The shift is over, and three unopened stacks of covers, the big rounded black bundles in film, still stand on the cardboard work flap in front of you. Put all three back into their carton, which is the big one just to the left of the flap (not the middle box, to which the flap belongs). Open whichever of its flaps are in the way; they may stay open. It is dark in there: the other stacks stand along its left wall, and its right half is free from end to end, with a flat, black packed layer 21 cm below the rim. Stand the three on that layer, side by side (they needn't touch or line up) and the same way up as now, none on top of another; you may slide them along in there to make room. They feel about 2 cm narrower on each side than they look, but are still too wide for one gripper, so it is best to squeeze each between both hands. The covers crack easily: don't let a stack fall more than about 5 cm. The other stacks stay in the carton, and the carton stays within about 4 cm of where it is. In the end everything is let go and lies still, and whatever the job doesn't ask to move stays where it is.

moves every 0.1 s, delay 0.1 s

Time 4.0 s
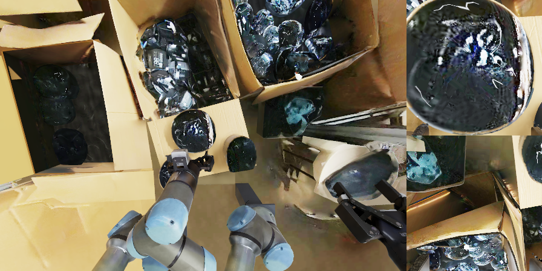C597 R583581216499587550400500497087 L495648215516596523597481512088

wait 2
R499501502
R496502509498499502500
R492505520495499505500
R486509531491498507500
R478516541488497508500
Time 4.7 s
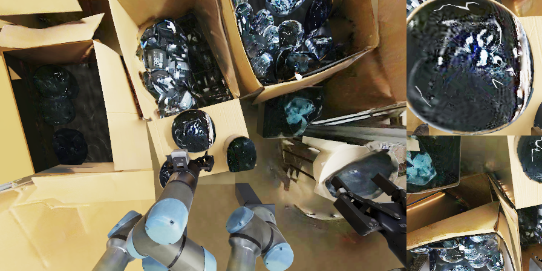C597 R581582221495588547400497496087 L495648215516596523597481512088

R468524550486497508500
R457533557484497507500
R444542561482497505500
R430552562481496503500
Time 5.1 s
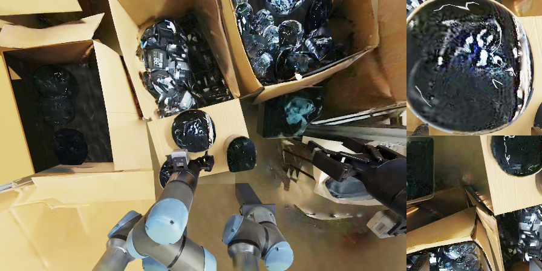C597 R568592239485594529401486494087 L495648215516596523597481512088

R416562558480496500500
R405571551481495497500
R398577540482495495500
R396580526484496493500
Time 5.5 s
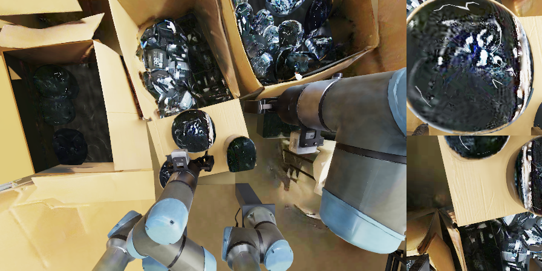C597 R537615259485599504401485492087 L495648215516596523597481512088

R399579514487496492500
R408574503489496491500
R422565496492497492500
R441550493494498493500
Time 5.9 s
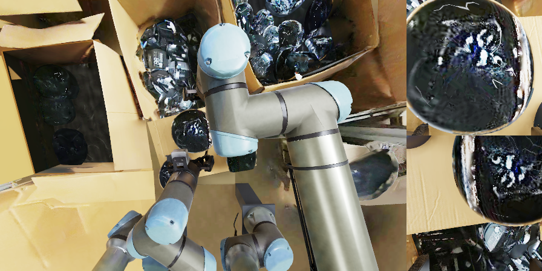C597 R501643264495599487401494489087 L495648215516596523597481512088

R464531494497499496500
R484513498
R496504499
hold
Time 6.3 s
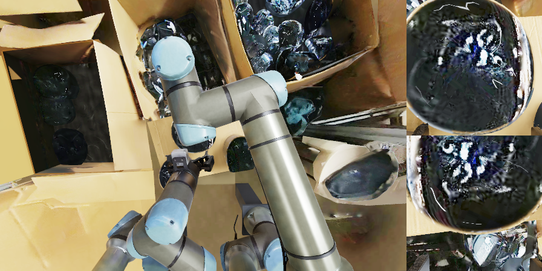C597 R489653262500599483401498488087 L495648215516596523597481512088

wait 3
R500505499 L500506500500500502500
R500509498 L500512500500500503500
R501512497500500499500 L499518500499500505500
R501510498 L499514500499500503500
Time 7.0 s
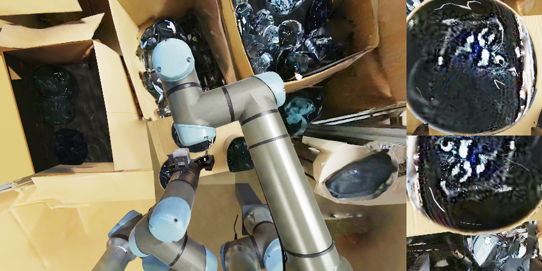C597 R489655262500599483401498488087 L495650215514596523598483512088

R501510498 L499514500499500504500
R500510498 L499515499499500504500
R500512497500500499500 L499518499499501505500
R500512498 L499518499499501504500
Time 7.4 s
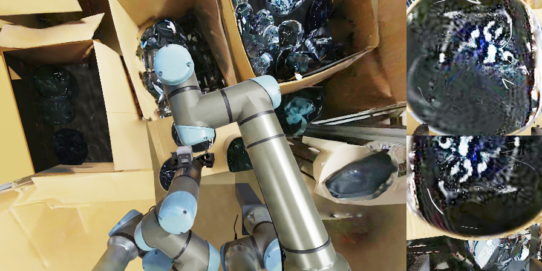C597 R489659261501599484401499488087 L495655215509597522599488512088

R500509498 L499512500499500503500
R500508499 L499512500499500503500
R500508498500500499500 L499511500499500503500
R501509498 L500514500499501504500
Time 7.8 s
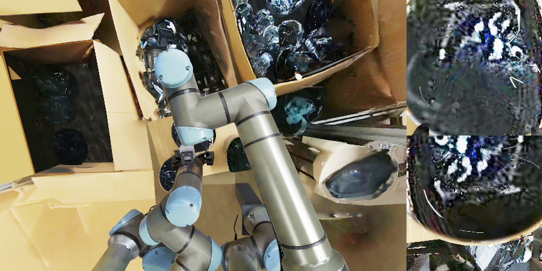C597 R489662260502599484401500488087 L495660215505598520599492512088

R501508498 L499513499499500504500
R501508498 L499512499500500503500
R500507499500501499500 L499510499500500503500
R500505499 L499507500
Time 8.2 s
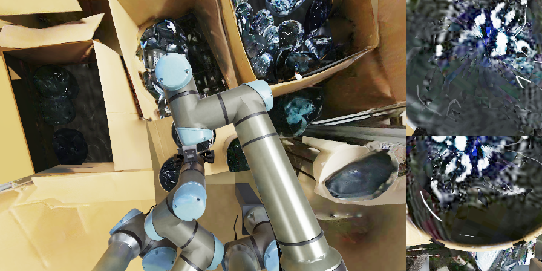C597 R489665259503599484401501488087 L494664215501598520599496512088

R500503498 L500506501
R501502496 L500504502502500501500
R501503494 L500505502503500501500
R501501495 L499505502503500502500
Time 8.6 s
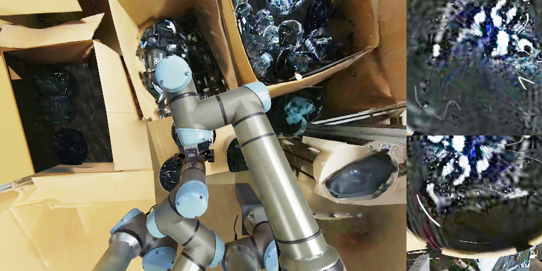C597 R489667258503599483401502489087 L494666216499598521599498512088

R500501496 L499505502
R500500496 L499505501502500502500
R500500497 L499505501
R500499498 L499503500
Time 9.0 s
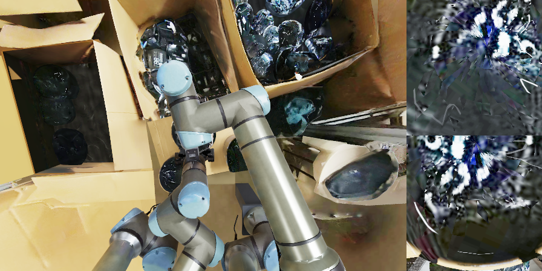C597 R489668257504599483401502489087 L494667217498597524599499512088

R500499498 L500502501
R500498497 L500501501502500500500
R500498497
R500498498 L499501501
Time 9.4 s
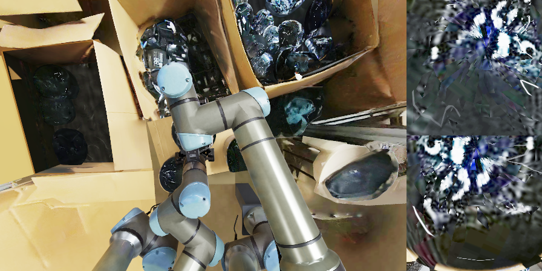C597 R489668256504599483401502489087 L494668217497597525599500512088

R500498498 L499501501501500501500
R500498497
R500498497 L500501501502500501500
R500498498 L500501501
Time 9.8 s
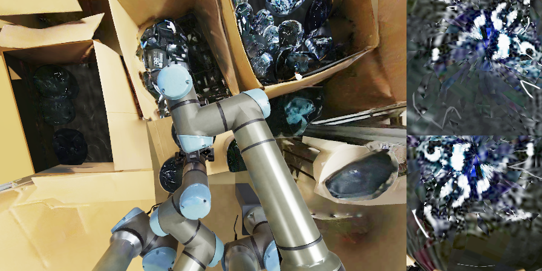C597 R490668255504599483401502489087 L494668218497596527599500512088

R500498497 L500501502502500500500
R500498497 L499501502502500500500
R500498497 L499500502
R500499497 L499500502503500501500
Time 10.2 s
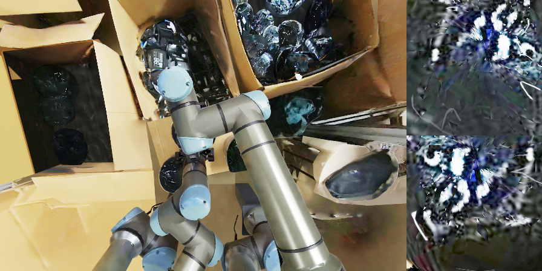C597 R490668254503599484401502489087 L494668218497596529599500512088

R500499497
R500499497
R500499498
R500499498
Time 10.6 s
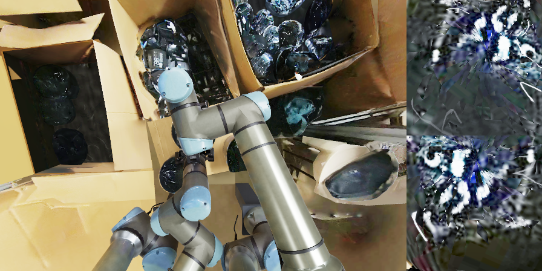C597 R490668254503599484401502489088 L494668218496595530599500512088

R500499498
R500499498
R500499498
R500499498
R500499498
R500499498
R500499498
R500499498
R500499498
R500499498
R500499497
R500499497 L500500502
R500493498 L500494502
R500488498 L500489503
R500485499500502500500 L498485504501502500500
R500487500500504500500 L496486504501504500500
R500491500499507500500 L492490504501507500500
R501495500499508500500 L490493504501508499500
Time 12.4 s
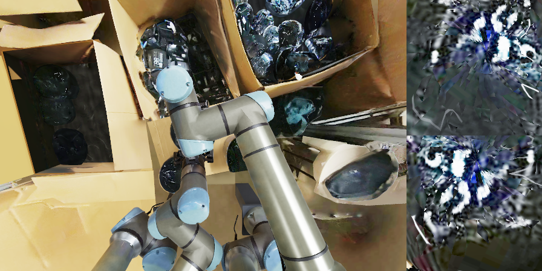C597 R490664254503599484400502492088 L493664218497595530600501508088

R500497500500510500500 L489496504501509499500
R500498500500510500500 L489497504501509500500
R500497500499510500500 L489497504501509500500
R500498499499509500500 L489497504501509500500
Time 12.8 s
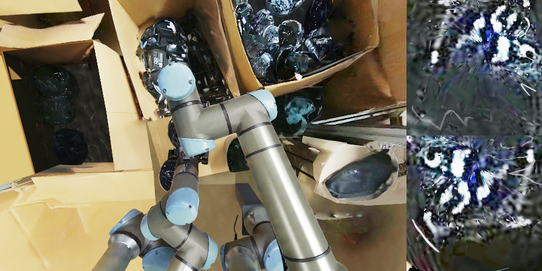C597 R490663255501599484400502504088 L489663219501595530600500496088

R500498499499510500500 L489497504501509499500
R500499498500510500500 L489497504501509500500
R500498498500507500500 L493497504501506500500
R500498498500505500500 L494497504501506500500
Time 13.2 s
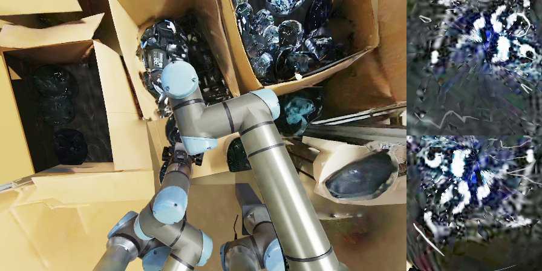C597 R490663255500599484401502515088 L485663220504596529599500485088

R500498498499505501500 L494497504502506499500
R500498498499506501500 L493497504502506499500
R500498498499506500500 L494498503501505500500
R500498498500506500500 L495498504501505500500
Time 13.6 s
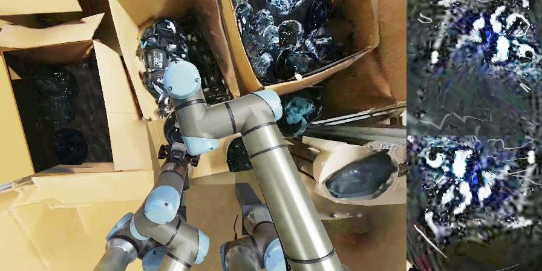C597 R490662255498599484402502522088 L482663220507595530597500478088

R500498498500505500500 L495498504501505500500
R499498499500504501500 L496497504501504500500
R499498498499504500500 L496498503501504500500
R499498498499504500500 L496498503501504500500
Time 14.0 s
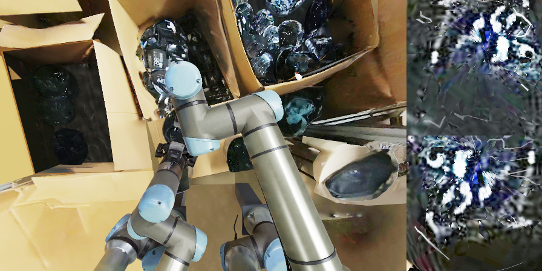C597 R490662255497599484404502528088 L480663221508595529596500472088

R500498498500504500500 L497498504501503500500
R499499498500503500500 L497498503501503500500
R500498499500503500500 L498498503
R499498499 L498497503501503499500
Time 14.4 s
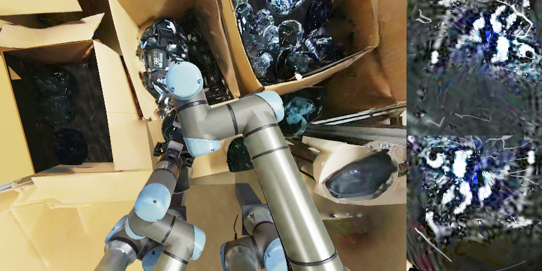C597 R490662255497599484405502532088 L479662221510595529595500468088

R499499499499502501500 L499498503
R499499499500502501500 L498498503501502500500
R499499499500503501500 L499498503501502500500
R500499498 L498498503
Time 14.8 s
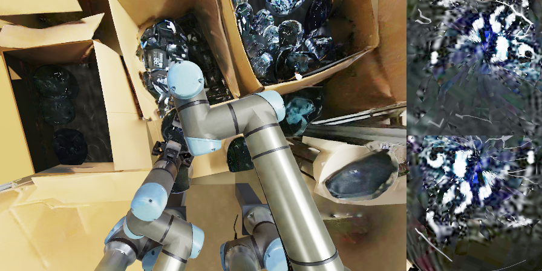C597 R490662255496599484406502535088 L478662222511595528594500465088

R499498498500502500500 L499497503501502500500
R500498499500502500500 L499498503501502500500
R499498499500503500500 L498497504
R499498499 L498498503500502500500
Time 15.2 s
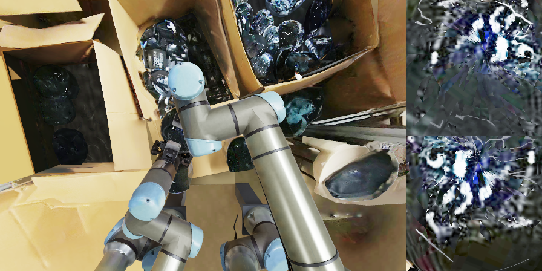C597 R490662255496599484407502537088 L477662222511595528593500463088

R499498499499503500500 L498498503501502500500
R499498498 L499498503
R499498498 L500498503
L501498502
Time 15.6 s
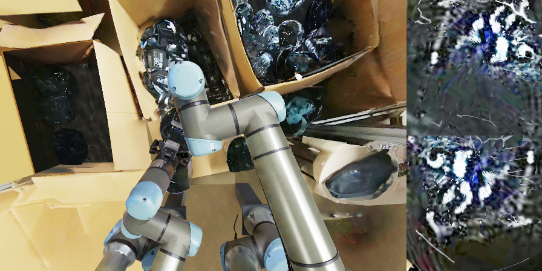C597 R490661255495599484408502540088 L476662222512595528592500461088

L501498502
L501498502
L501498502
L501498502
L501498502
L501498502
L501498502
L501498502
L501498502
L501498502
L501498502
R499500498 L501498502
R499500498 L502498503
R496499496500503501500 L496498502500503500500
R493499494500505501500 L490498502500506500500
R492499494500506500500 L488497502501507499500
R492498494500506500500 L488497502501506499500
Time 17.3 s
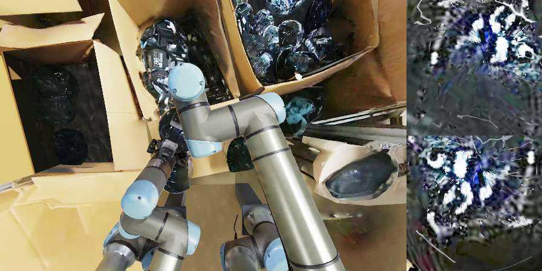C597 R489662254494599485410502544088 L473662222513595527590500457088

R492498494500507500500 L487497502501507499500
R490498493500507501500 L485498501501507500500
R490497493500507500500 L485498502501507500500
R490497493500507500500 L486498502501507500500
